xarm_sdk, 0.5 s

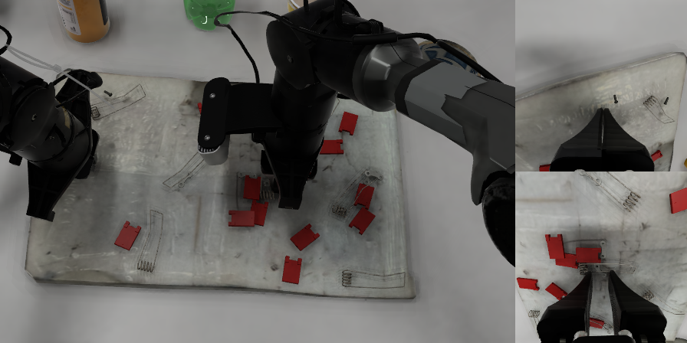R 333 -68 28, -7 3 -100, 100 -6 -7, 18. L 342 142 27, 25 -12 -96, 94 -22 27, 0. Camera -3 4 710, 44 -6 -89, 0 -100 7
right.set_servo_cartesian([333.1, -67.5, 28.0, -175.8, -1.6, 86.3])
right.set_gripper_position(159)
left.set_servo_cartesian([341.9, 141.9, 27.2, 164.0, 3.0, 75.7])
left.set_gripper_position(0)

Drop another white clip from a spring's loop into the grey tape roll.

right.set_servo_cartesian([333.7, -72.0, 22.4, -175.4, -1.3, 86.6])
right.set_gripper_position(163)
left.set_servo_cartesian([332.6, 148.5, 17.1, 166.6, 2.6, 75.8])
